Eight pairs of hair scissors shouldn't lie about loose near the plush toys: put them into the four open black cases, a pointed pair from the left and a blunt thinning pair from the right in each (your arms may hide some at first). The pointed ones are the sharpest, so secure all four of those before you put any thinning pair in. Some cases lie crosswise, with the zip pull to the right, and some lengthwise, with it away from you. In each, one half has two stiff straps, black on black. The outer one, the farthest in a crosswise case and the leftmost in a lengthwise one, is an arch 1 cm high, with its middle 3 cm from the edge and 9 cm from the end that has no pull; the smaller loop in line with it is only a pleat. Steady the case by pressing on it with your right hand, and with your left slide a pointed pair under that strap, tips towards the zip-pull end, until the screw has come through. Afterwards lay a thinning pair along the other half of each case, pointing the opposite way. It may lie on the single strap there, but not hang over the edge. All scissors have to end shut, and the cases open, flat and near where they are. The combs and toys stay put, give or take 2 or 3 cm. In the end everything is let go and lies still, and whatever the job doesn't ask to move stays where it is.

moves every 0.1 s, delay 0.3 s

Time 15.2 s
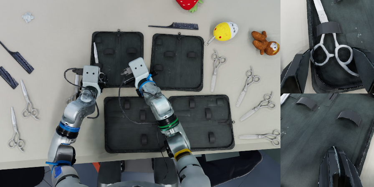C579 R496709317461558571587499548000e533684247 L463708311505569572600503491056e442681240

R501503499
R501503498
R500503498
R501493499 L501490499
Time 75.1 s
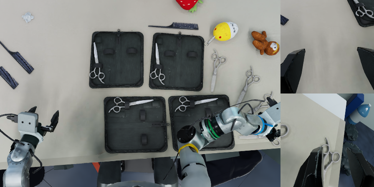C579 R619692260585553496527450418034e544680251 L427688275513555582599500484070e423670194

R495503500507511515500
R495503501507511515500e512465514
R495503502508510516500e513464512
R496503500507510516500
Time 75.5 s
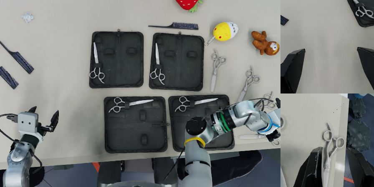C579 R617695259572569487522460411034e548673256 L427688275513555582599500484070e423670194

R498503496507509515500
R497503500508507514500
R499500504507504509500
R500499505506503507500e510477499
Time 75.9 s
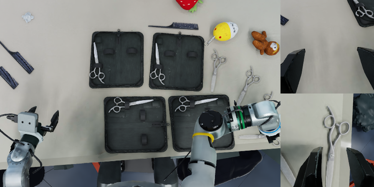C579 R615698257552584484515472405034e553662260 L427688275513555582599500484070e423670194

R500498504505503507500e510476498
R502498500504504507500
R504497498502502504500
R504496501503501503500
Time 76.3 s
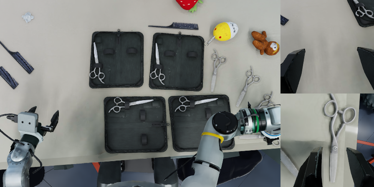C579 R612702256533594488510484402034e559655259 L427688275513555582599500484070e423670194

R503496503504501503500
R504494503503501501500
R505493504e502489499
R506492505501498497500e500490501
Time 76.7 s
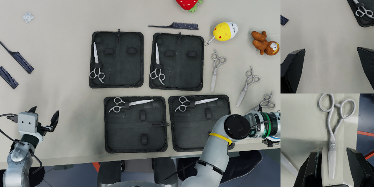C579 R611703254523597489506487401034e563650257 L427688275513555582599500484070e423670194

R508491501500498496500
R508492499499499496500
R508491501499499496500
R507493502500499497500
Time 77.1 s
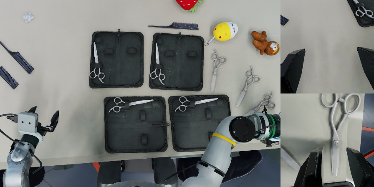C579 R610704255519598491505490401034e565648257 L427688275513555582599500484070e423670194

R505495501
R502497501
hold
hold
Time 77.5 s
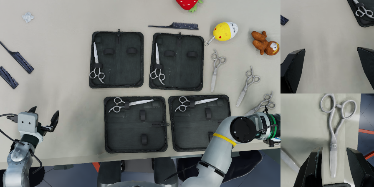C579 R612702255522597490506489401035e565647256 L427688275513555582599500484070e423670194

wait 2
R501508499500501500500
R502513498
R503514498
R502513499500501500500
